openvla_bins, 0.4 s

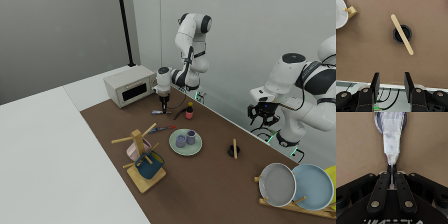R -27 -3 1165, -1 75 66, -2 -66 75, 6. L 446 65 766, 0 75 66, -72 -46 52, 39. Camera 787, 0 -75 -66

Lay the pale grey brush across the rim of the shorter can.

129 117 116 128 127 127 0 128 128 128 128 128 128 117
